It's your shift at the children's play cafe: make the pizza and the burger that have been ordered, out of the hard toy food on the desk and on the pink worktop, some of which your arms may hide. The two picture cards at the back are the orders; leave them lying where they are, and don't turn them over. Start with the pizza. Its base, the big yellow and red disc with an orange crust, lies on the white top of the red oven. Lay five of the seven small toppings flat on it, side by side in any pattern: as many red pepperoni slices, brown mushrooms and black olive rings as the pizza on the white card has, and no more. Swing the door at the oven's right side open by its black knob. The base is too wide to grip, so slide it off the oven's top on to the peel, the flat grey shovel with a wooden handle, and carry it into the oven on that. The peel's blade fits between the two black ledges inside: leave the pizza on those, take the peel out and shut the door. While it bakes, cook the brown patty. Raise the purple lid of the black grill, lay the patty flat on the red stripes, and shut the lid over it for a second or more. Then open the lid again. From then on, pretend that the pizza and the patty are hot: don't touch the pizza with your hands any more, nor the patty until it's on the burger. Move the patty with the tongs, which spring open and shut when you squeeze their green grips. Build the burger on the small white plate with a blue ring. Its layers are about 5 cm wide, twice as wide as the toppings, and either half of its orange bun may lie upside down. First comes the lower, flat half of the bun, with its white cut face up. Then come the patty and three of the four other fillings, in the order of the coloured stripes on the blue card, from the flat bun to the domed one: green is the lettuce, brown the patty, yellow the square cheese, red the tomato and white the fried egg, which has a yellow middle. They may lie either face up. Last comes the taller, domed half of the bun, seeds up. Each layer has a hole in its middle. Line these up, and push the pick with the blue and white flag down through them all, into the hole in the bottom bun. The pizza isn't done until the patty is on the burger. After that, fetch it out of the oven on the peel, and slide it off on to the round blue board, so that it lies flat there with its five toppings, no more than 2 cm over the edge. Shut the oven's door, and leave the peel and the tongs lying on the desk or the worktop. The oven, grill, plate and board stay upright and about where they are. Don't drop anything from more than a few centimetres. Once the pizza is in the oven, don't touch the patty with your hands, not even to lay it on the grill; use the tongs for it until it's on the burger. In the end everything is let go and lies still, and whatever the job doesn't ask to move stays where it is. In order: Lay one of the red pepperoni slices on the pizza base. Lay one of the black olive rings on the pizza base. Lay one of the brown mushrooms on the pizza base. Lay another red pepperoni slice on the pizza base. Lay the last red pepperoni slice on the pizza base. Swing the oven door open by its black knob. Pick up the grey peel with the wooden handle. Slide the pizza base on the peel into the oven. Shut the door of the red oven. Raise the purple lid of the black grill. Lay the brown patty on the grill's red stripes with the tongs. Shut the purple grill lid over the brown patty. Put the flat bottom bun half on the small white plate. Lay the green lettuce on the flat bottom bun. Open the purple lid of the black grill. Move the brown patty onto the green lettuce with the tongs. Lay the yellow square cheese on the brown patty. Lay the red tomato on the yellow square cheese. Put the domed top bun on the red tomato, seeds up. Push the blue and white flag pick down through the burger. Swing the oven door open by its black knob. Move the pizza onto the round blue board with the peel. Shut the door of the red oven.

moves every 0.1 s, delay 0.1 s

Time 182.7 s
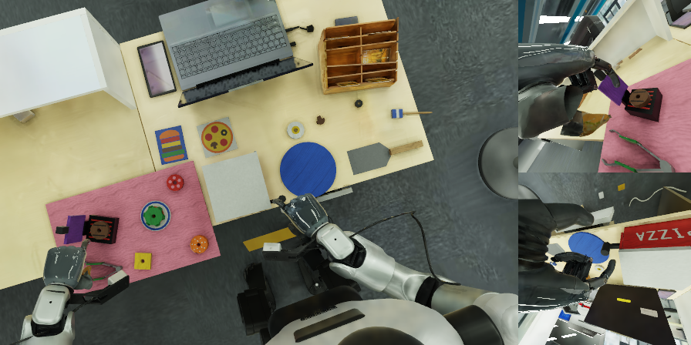C586 R520795245466594506446475581071e607762197 L389787215481598499513501401057e406706142

L495531477499498496500
L498520486
L498517489
L496517489501499498500
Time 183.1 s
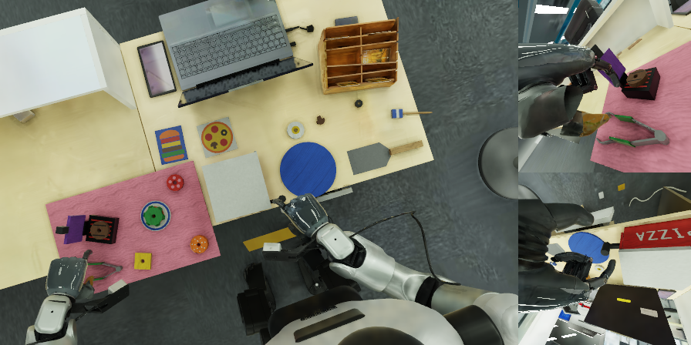C586 R520795245466594506446475581071e607762197 L387796209484599498515500401057e407710143

L496519486500498497500
L499513492
L499510494
L499510494
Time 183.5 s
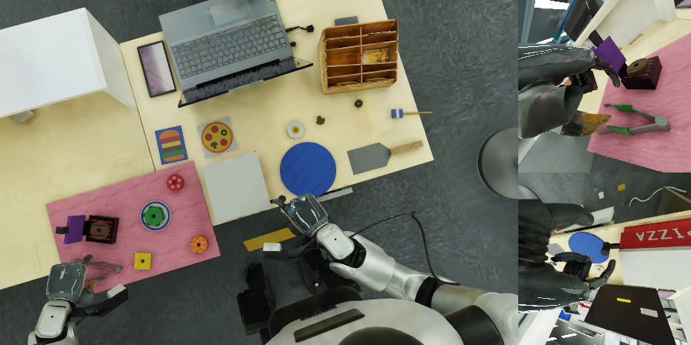C586 R520795245466594506446475581071e607762197 L386801205487599498517500401057e409714143

L499510493500500499500
L500509494
L499507496e504509498
L499506497500499499500e504509498
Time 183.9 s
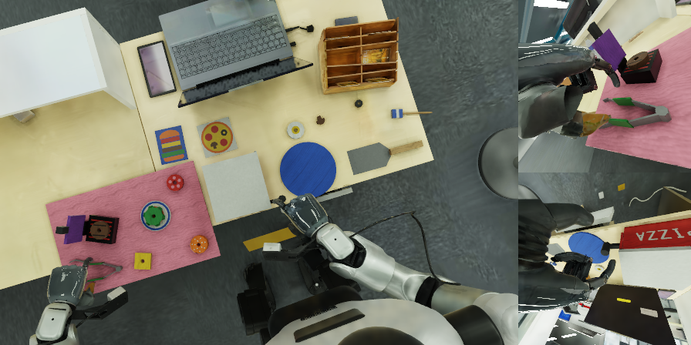C586 R520795245466594506446475581071e607762197 L385803203487599499517501401057e410717144

L500508494
L500507494
L500505497
L500503498
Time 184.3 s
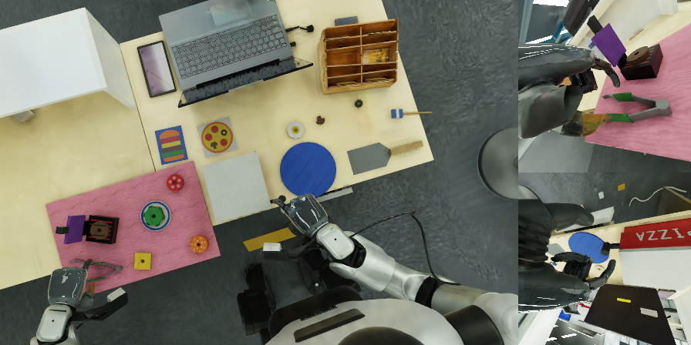C586 R520795245466594506446475581071e607762197 L385806201488599498518500402057e411719143

hold
hold
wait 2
L499507504500503499500
L499514507500507499500
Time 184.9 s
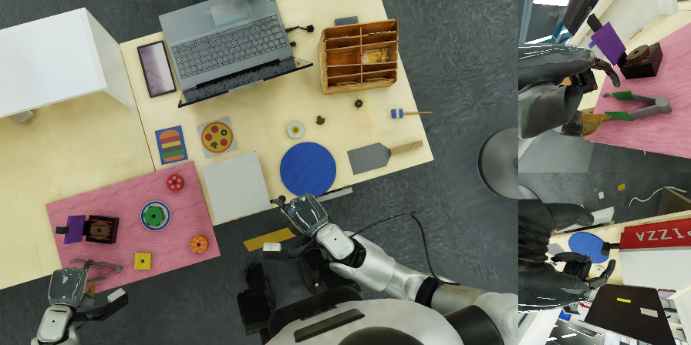C586 R520795245466594506446475581071e607762197 L384807200489599497516499401058e412721145

L501515509501505500500
L503514508
L502510503
L502507502
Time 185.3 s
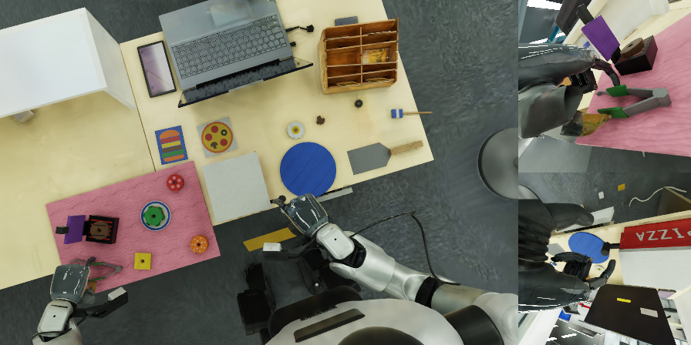C586 R520795245466594506446475581071e607762197 L384812202489599498512500401058e415727150

L501504502500500500492
L500501502500500500492
L500500501500500500487
L500500500500500500489
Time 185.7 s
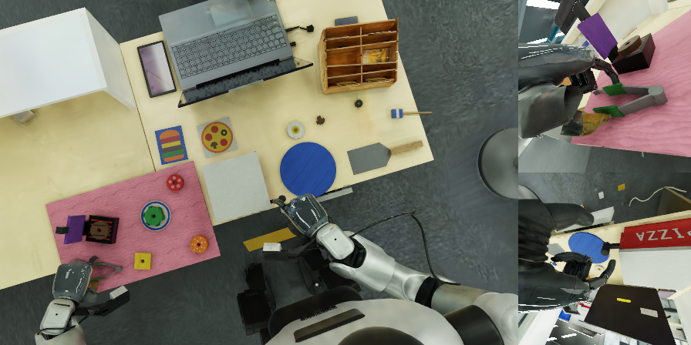C586 R520795245466594506446475581071e607762197 L384813203489599499512500401049e416728152

hold
hold
L500490500
L500480500
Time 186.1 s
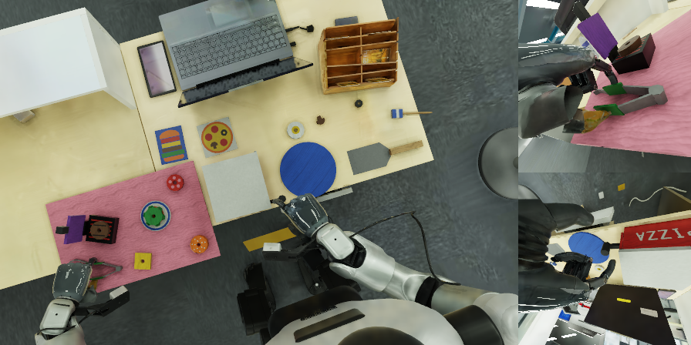C586 R520795245466594506446475581071e607762197 L385812204490599499512500401045e415727151

L496484497
L496494496
hold
hold
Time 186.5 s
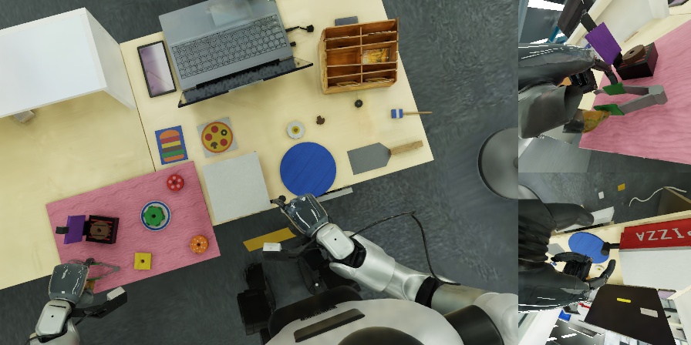C586 R520795245466594506446475581071e607762197 L384808203489599499512500401045e412722147

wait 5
L508487505
L515475509
L519477510
L522486511500499501500
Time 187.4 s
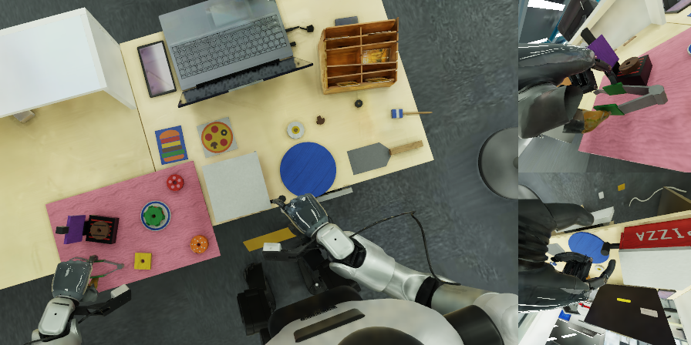C586 R520795245466594506446475581071e607762197 L390802206489599499512500401045e410717144

L526491516
L525491518
L521489523
L518489527
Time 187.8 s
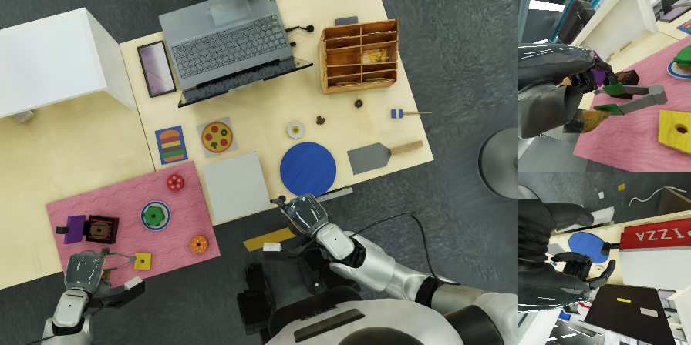C586 R520795245466594506446475581071e607762197 L400799213489599498513499401045e409714144

L512489532501499500500
L509489534
L506492523
L504493520
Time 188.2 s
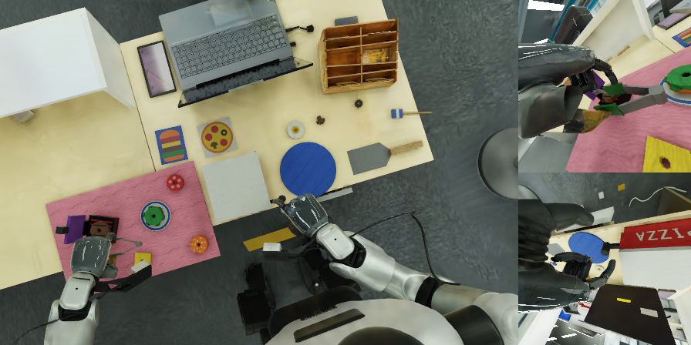C586 R520795245466594506446475581071e607762197 L404795223489599498514499401045e409715147

L502495520
L502494522
L502495517
L501500512
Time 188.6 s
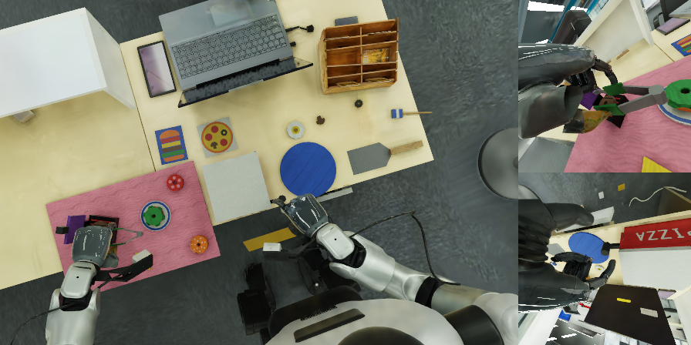C586 R520795245466594506446475581071e607762197 L404794230489599498514499401045e409717151

L501504509
L501505507
L501505506
L501504506
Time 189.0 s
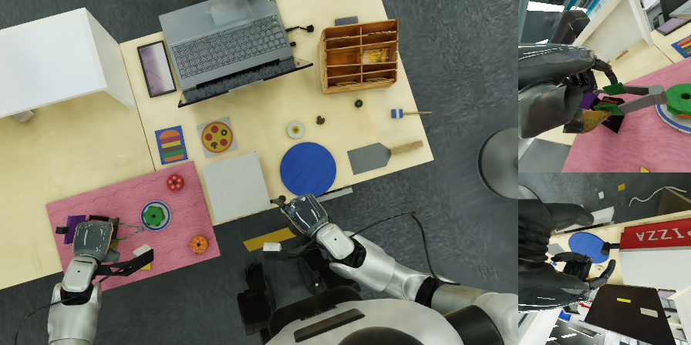C586 R520795245466594506446475581071e607762197 L404796232489599498514499401045e410719153

L502504506
L501504506
L501503505
L501501503
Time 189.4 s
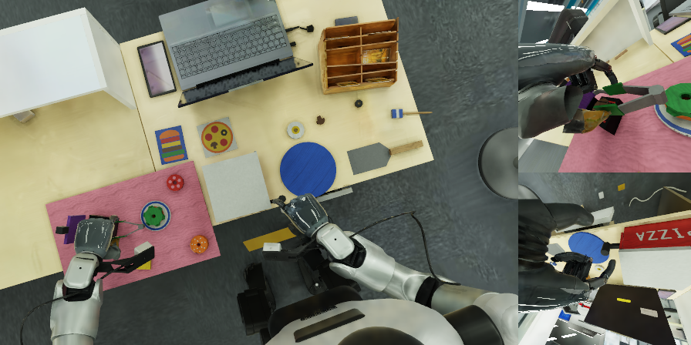C586 R520795245466594506446475581071e607762197 L404798233489599498514499401045e411721155

L501500502
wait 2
L499510502
L499520503
L502517502
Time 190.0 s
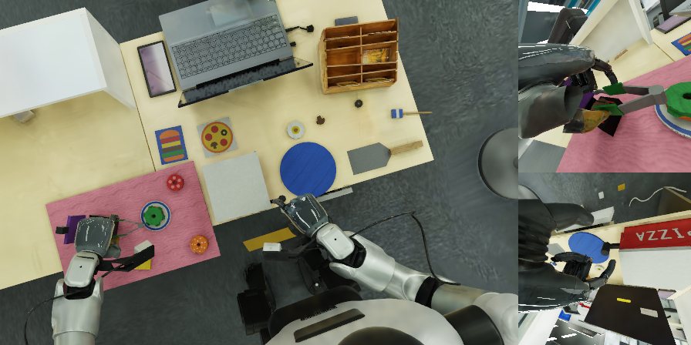C586 R520795245466594506446475581071e607762197 L403801234488599498514500401045e412722157

L503510501
L501504500500499500488
L501502500500499500488
L501501500500500500484
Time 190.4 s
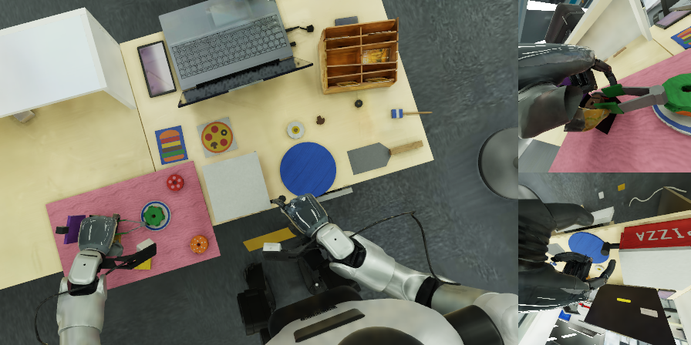C586 R520795245466594506446475581071e607762197 L404804234489599498515500401036e413725158

L501501500500500500488
L501501500500500499488
L501501500500500499488
L506486501
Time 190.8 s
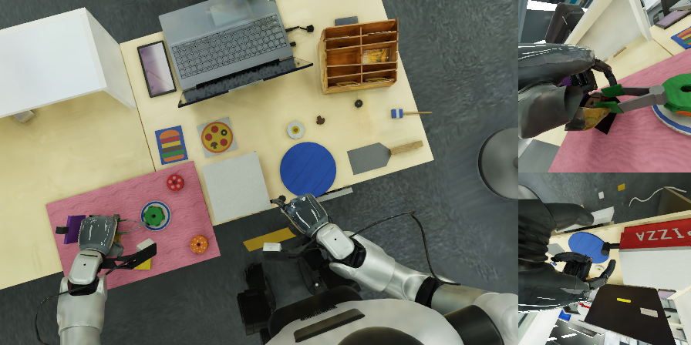C586 R520795245466594506446475581071e607762197 L404804234489599498515500401036e413724158

L511471502
L516466505
L521469507
L515482505
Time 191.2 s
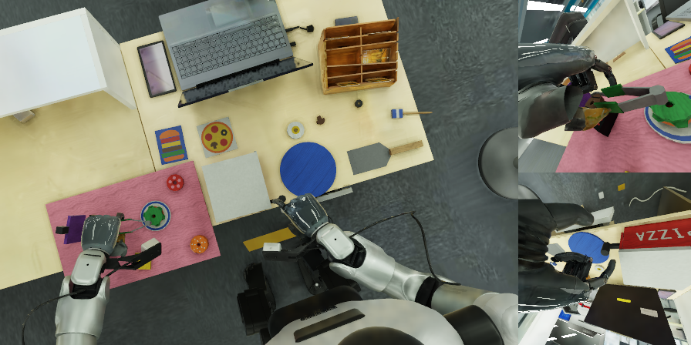C586 R520795245466594506446475581071e607762197 L412793236490599498515499401035e410720155

L503493502
L498499500
L499499500
hold
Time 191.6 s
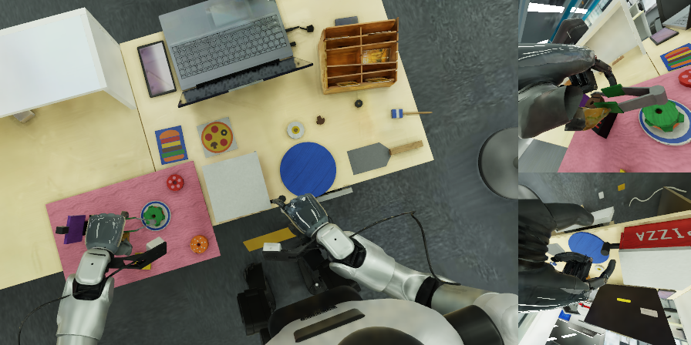C586 R520795245466594506446475581071e607762197 L413792237489599498515500401035e411720155

L499499500
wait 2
L508502503500501500490e503505502
L529510510500504500490e511520506
L554520516500506499490e524539508
L568526516500504498490e536551507
L566526511500499497490e543552502
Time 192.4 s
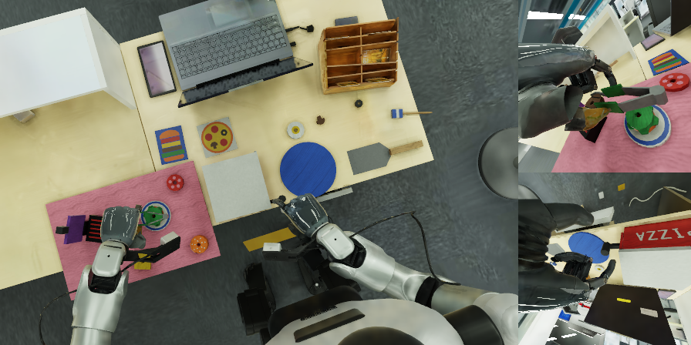C586 R520795245466594506446475581071e607762197 L427796243486599500510501401035e417730156

L552521504499496497490e542544497
L534515499499496497490e530529496
L517508498e514513497
L506503498
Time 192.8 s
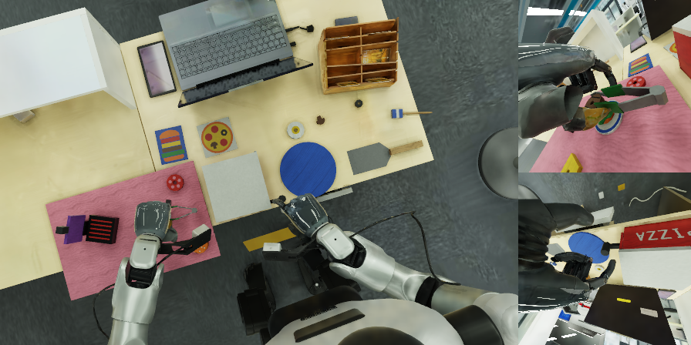C586 R520795245466594506446475581071e607762197 L441802244489599498515500401035e428742156

hold
hold
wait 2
L498504501
L496507501
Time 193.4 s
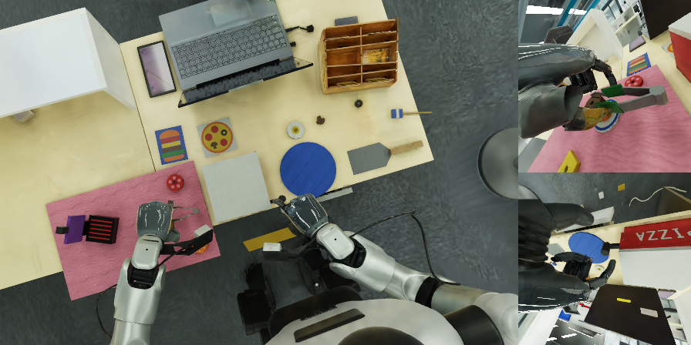C586 R520795245466594506446475581071e607762197 L441802244489599498515500401035e429743155

L497507501
L500506501
L501503501500500500514
hold
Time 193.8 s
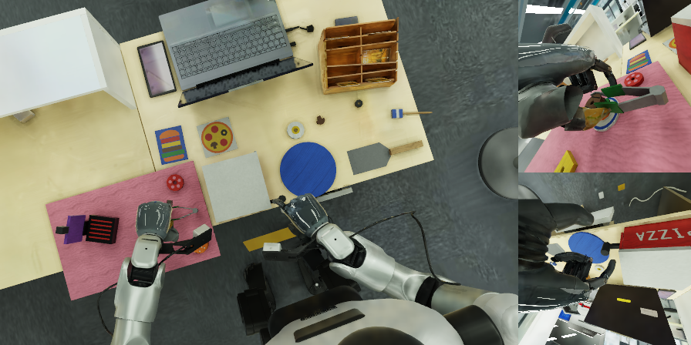C586 R520795245466594506446475581071e607762197 L440805244489599498515500401036e430743156

hold
L500500500500500500496
hold
hold
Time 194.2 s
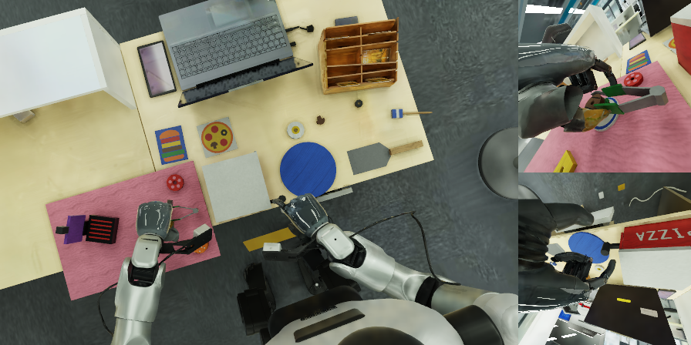C586 R520795245466594506446475581071e607762197 L440805244489599498515500401039e430743156

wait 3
L500500500500500500511
L500500500500500500511
L500500500500500500506
hold
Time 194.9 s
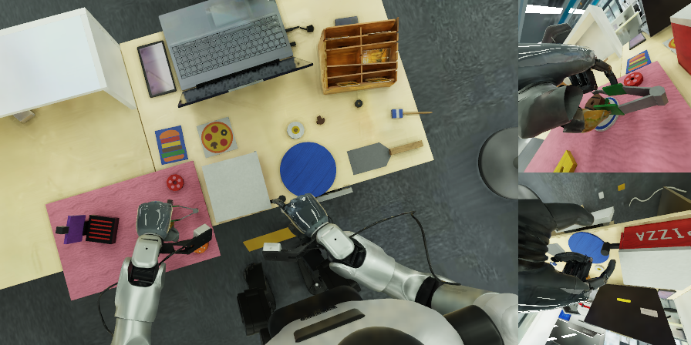C586 R520795245466594506446475581071e607762197 L440805244489599498515500401043e430743156

hold
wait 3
L500487500
L500474500
L498480500
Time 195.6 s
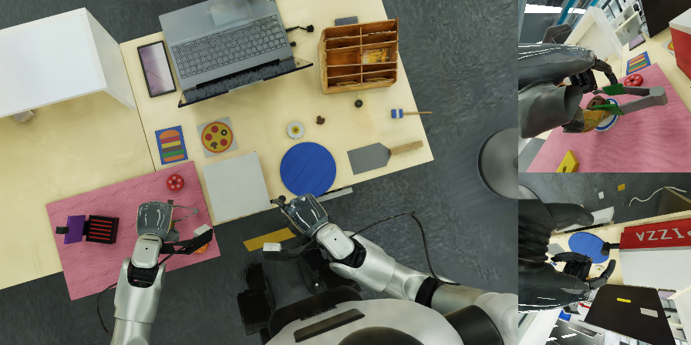C586 R520795245466594506446475581071e607762197 L441800244490599498515500401044e429743156

L498494499
hold
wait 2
L488499492
L477498484
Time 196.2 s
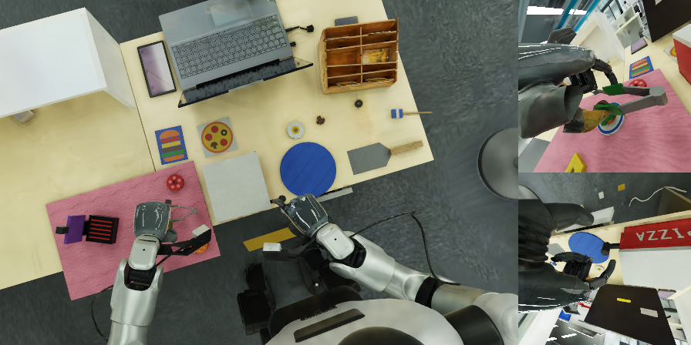C586 R520795245466594506446475581071e607762197 L439798243490599499515500401044e427741153

L470498478
L470499477
L470499477
L469499477499501500500
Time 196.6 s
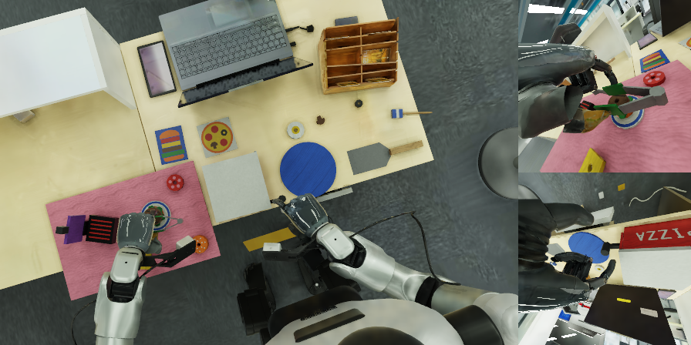C586 R520795245466594506446475581071e607762197 L428797235490599499515501401044e422736147

L469501477
L468502477
L470504477
L470505477
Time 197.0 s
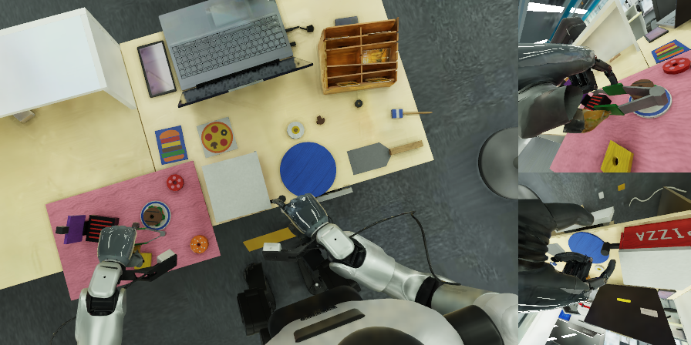C586 R520795245466594506446475581071e607762197 L416797227490600499514500401044e418730141

L470506477
L470507477
L471509477500500500500
L471510478
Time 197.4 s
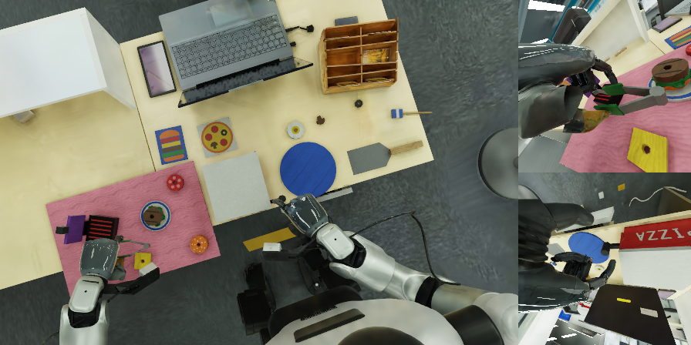C586 R520795245466594506446475581071e607762197 L405799218490600499513501401044e417727138

L472511479
L472511480499500500500
L475511482
L479509486
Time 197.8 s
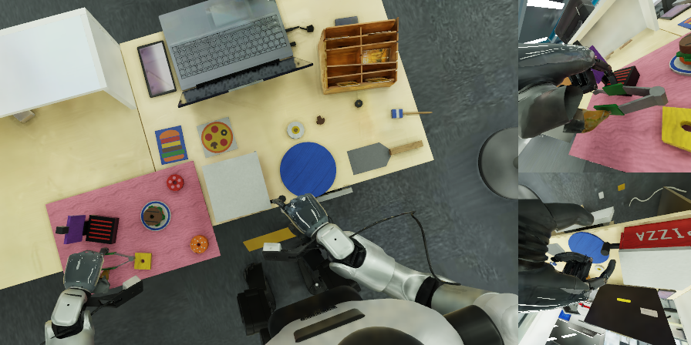C586 R520795245466594506446475581071e607762197 L394804209490600498513500401044e416727138

L485508489
L492504494
L494504496e497497507
L492504495e496497508
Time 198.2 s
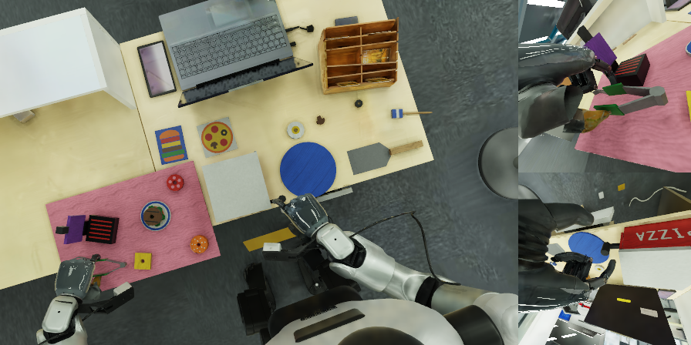C586 R520795245466594506446475581071e607762197 L390807206491600498513499401044e417728140

L488501495
L491501497
L495502497
L497502498500501499500
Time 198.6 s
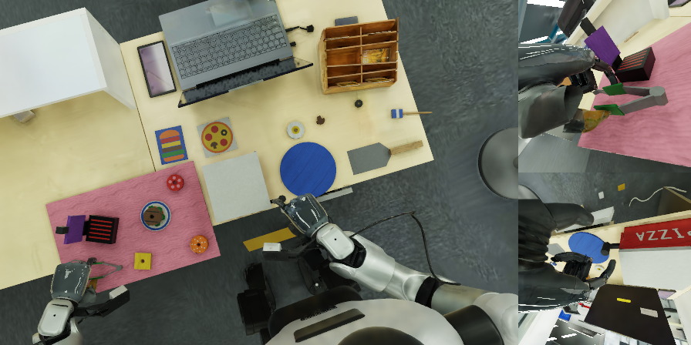C586 R520795245466594506446475581071e607762197 L386807204490600498514499401044e416727142

L496502498
L496503498
L496503498e497498506
L498502499e496496505
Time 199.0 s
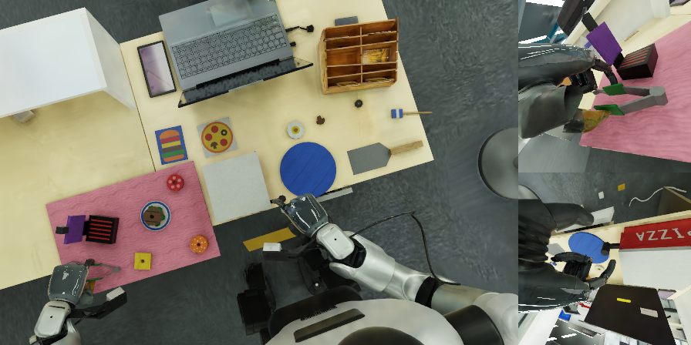C586 R520795245466594506446475581071e607762197 L386809202492600498513499401044e416728144

L496497502
L498498501
hold
hold
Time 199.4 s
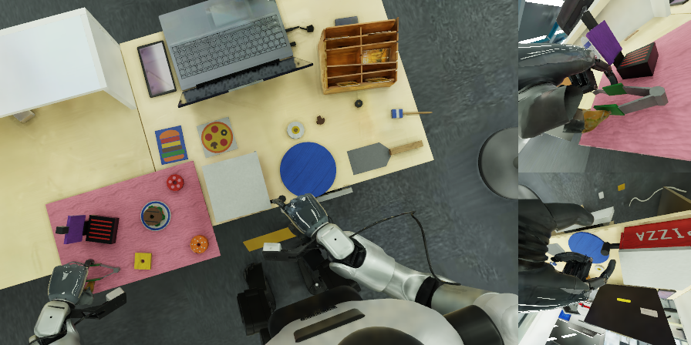C586 R520795245466594506446475581071e607762197 L384808202491600498513499401044e416728146

hold
L500508501
L499516501501501499500
L502515503
L498506506
L497501505501501500517
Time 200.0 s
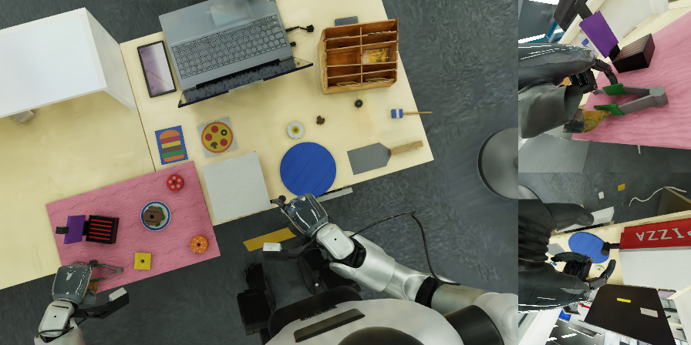C586 R520795245466594506446475581071e607762197 L385813202492600499512500401044e416729151

L498500503501501500517
L499499503501501500510
L499500502
L508479503500502498500
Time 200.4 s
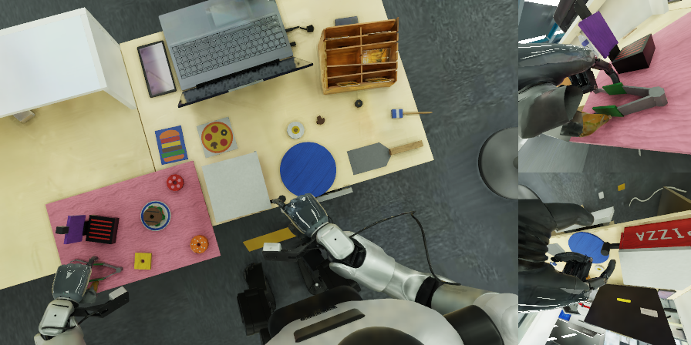C586 R520795245466594506446475581071e607762197 L384814202492600499512500401059e414726152

L517459505500503496500
L506466497e484468473
L495487494e496490487
L501503492
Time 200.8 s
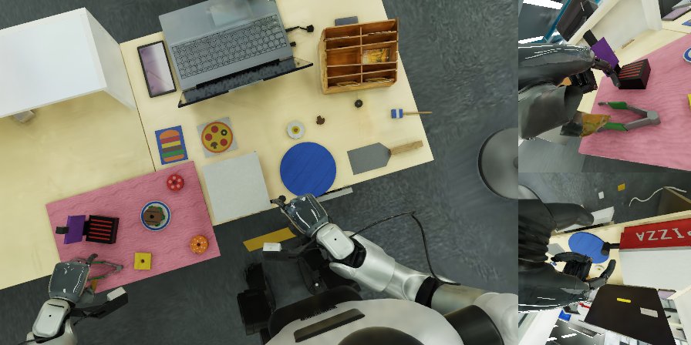C586 R520795245466594506446475581071e607762197 L388802204494600500509501400059e410718146

L503503496
L502502498
L501502498
hold
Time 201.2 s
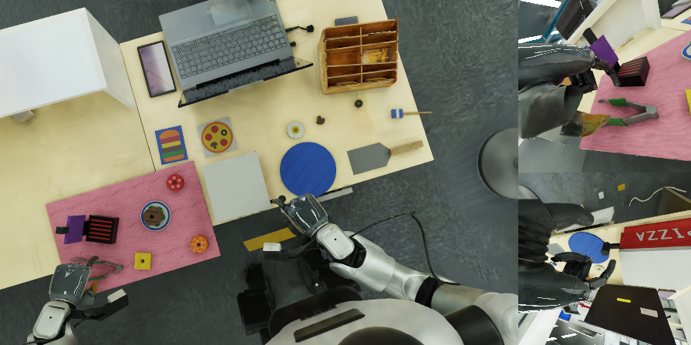C586 R520795245466594506446475581071e607762197 L389803203495600499509500400059e410718145

hold
hold
L508503502500501499500e501501500
L530508508500503497500e502504499
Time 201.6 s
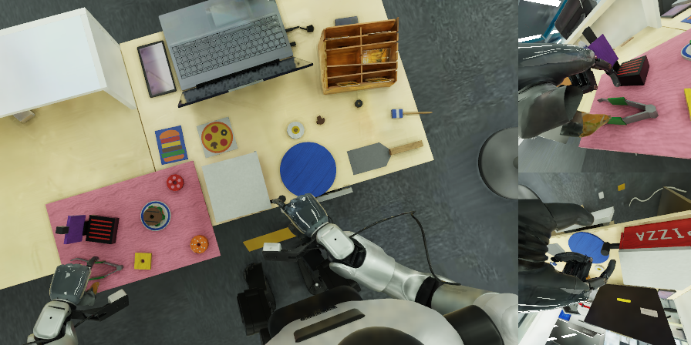C586 R520795245466594506446475581071e607762197 L389803204495600499509500400059e410718145

L557513513499506494500e503506497
L571512513499507492500e504508496
L567507510500507493500e504507496
L546503505501505496500e503505497
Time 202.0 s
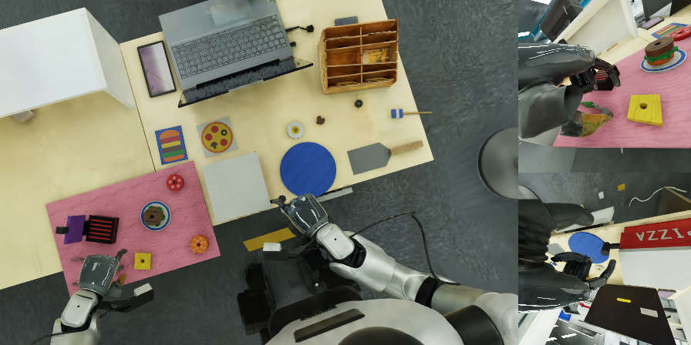C586 R520795245466594506446475581071e607762197 L413807209503600499501499400059e411720144

L520501501501502498500e502503499
L505501500
hold
hold
